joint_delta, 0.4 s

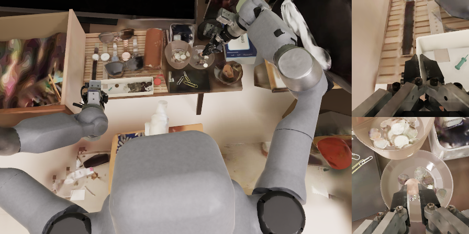R joints -148 -63 81 37 68 -5 -62, 690 -181 68, 12 49 -86, 97 -24 0, 15. L joints 150 42 -80 -105 -100 -6 -53, 598 269 34, 80 11 -60, -3 -97 -22, 5. Camera -47 -5 1139, 40 -3 -92, -10 -99 -1

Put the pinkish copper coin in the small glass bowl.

R454461506411508520479494 L500500500500500500500496
